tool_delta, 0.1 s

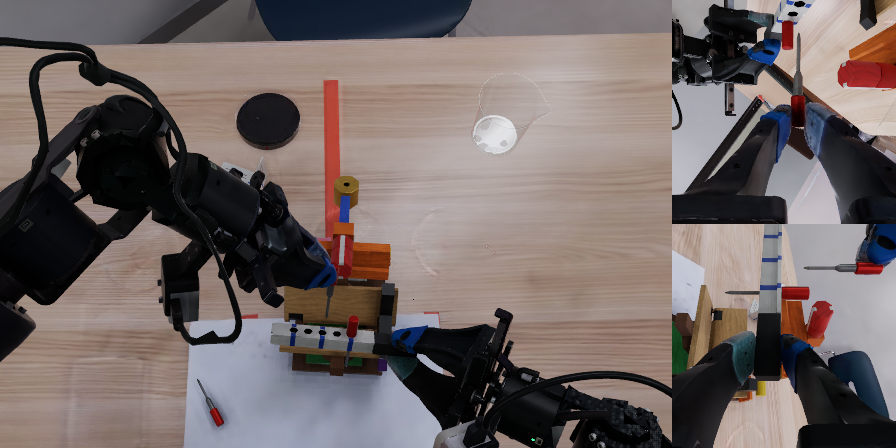R 54 629 104, -87 21 45, 11 -80 59, 15. L -9 561 156, 69 68 -23, -27 54 80, 8. Camera 814, 0 94 33, 100 0 0

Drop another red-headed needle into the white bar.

R500500500500500500485 L502499501500500500492
